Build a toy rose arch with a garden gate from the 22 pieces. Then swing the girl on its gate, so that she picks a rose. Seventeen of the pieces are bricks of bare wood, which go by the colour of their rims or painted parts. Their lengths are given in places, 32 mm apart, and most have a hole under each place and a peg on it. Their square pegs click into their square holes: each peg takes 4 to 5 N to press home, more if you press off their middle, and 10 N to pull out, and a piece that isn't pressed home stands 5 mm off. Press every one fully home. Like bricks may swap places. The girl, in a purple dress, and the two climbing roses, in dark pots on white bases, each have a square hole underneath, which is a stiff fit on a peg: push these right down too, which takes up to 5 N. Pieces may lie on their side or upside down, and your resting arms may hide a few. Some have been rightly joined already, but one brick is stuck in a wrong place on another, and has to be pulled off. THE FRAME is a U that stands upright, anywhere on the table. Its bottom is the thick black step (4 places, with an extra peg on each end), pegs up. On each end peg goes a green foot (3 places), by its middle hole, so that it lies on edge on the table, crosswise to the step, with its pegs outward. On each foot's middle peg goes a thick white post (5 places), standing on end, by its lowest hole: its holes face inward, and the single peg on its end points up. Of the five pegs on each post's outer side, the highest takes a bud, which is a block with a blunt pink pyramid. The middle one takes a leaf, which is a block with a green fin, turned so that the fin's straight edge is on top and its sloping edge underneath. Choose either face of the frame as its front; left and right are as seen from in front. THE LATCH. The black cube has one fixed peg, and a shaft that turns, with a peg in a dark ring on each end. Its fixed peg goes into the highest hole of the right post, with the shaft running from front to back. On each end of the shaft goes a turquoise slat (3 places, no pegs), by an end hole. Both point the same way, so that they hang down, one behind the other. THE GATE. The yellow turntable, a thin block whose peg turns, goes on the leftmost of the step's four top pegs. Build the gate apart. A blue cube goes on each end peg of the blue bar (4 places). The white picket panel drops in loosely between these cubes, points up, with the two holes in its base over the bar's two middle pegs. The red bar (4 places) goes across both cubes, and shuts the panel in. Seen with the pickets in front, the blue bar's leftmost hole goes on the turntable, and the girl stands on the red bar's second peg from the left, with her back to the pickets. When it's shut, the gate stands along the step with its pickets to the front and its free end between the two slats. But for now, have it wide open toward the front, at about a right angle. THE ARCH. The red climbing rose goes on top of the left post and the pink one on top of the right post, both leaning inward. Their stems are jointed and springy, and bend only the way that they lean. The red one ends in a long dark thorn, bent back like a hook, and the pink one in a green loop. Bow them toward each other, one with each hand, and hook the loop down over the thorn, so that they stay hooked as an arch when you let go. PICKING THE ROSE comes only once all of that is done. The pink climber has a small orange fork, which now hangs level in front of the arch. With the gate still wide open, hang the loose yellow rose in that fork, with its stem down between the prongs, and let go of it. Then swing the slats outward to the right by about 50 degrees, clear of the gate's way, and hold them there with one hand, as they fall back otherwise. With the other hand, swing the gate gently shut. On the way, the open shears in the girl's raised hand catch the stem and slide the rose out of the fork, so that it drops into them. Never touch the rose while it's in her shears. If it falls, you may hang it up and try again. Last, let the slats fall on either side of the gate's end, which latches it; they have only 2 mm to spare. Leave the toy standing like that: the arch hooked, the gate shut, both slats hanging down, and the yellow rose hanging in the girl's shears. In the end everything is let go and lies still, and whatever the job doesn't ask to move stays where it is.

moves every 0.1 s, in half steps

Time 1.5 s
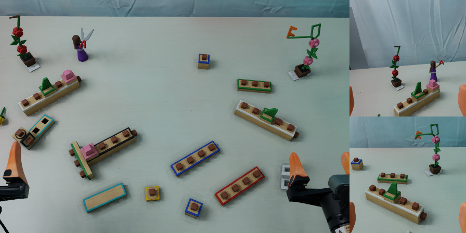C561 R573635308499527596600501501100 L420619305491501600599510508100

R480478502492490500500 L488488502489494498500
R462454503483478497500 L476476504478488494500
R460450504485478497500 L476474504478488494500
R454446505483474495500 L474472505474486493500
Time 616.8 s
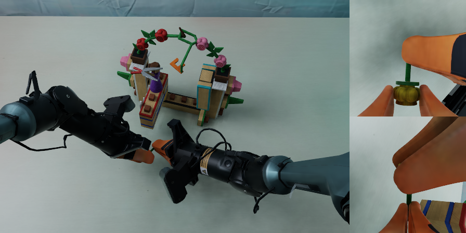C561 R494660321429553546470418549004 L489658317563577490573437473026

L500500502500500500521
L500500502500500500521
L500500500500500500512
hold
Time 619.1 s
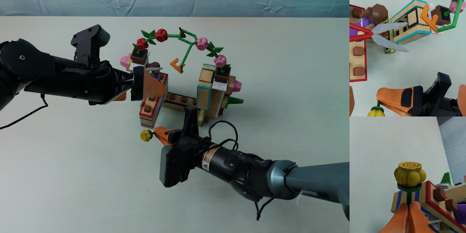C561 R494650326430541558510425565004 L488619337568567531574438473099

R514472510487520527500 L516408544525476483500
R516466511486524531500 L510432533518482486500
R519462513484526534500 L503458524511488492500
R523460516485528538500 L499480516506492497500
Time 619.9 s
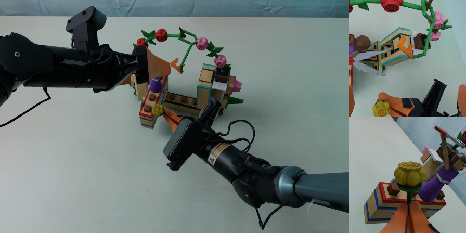C561 R499640333437528572554449567004 L490610340569560541572435474099

R534464518485528539500 L496488513504494499500
R536464520487528541500 L496488513504494499500
R536464520487528541500 L496488513504494499500
R538466519487526541500 L496488513506496499500
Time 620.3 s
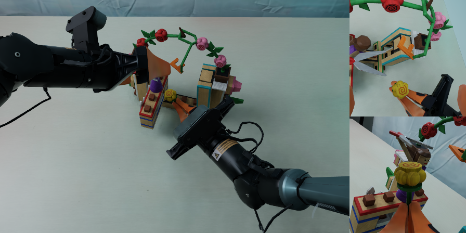C561 R504634337444521580574469560004 L490610340569560541572435475099

R541466521489526541500 L496488513506496499500
R541468523490526543500 L496488513506496499500
R542468527491526540500 L496488513506496499500
R532476518493518530500 L496488513506496499500
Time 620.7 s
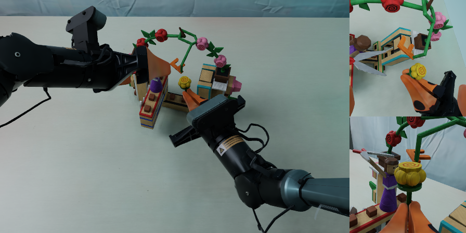C561 R509630340452516586586490550004 L490610340569560541572435475099

R523480524497512519500 L496488513506496499500
R513482528500508512500 L496488513506496499500
R508480531502506510500 L496488511504496499500
R503488528501504508500 L498490509
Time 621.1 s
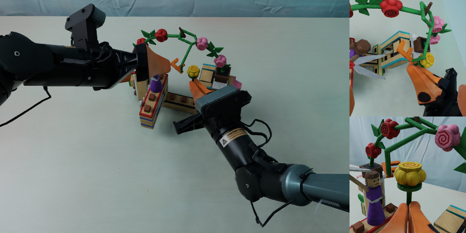C561 R512627345456513589590498544004 L490609341569559542572435474099

R501496518 L499494504
R497500515 L499498504
R495500515 L497500505
R493500518 L497500505
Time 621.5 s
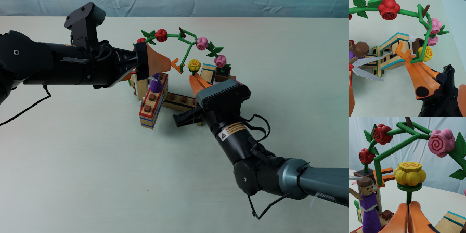C561 R512626348457512590590500543004 L490608341569559543572435474099

R493502518 L496502503
R494504513
R498504509
R497504505
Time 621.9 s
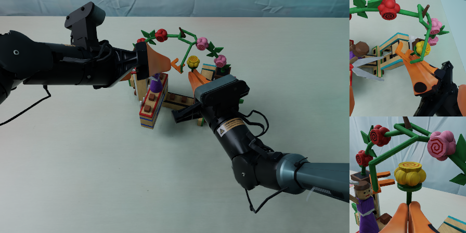C561 R512626350457512590590500543004 L490608341569559543572435474099

R498504502
R498504500
R498504500
R498504500
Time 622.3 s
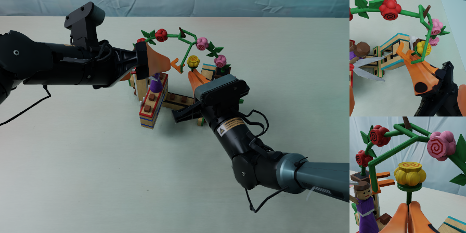C561 R512626350457512589590500543004 L490608342568559543572435474099

R498504500
R498504500
R498504500
R498504500
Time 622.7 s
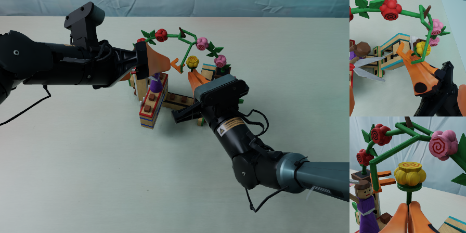C561 R511626350456512589590499544004 L489608342568559543572435475099

hold
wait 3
R501496496
R500492492
R496490501
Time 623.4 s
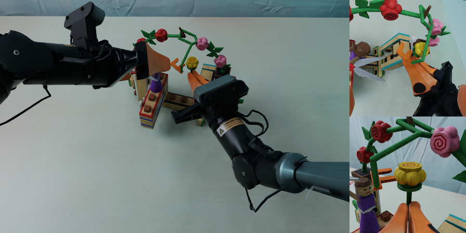C561 R511627350456513589590499544004 L489608342568559543572435475099

R492490510
R491488516
R488490514
R488498512
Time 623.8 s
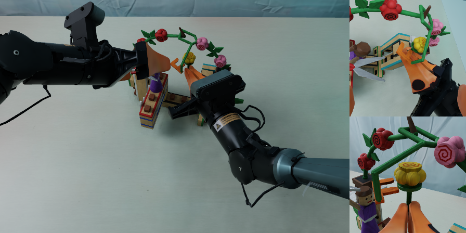C561 R509625352456512589590500545004 L489608342568559543572435475099

R486500511
R489500508
R489500504
R489500504
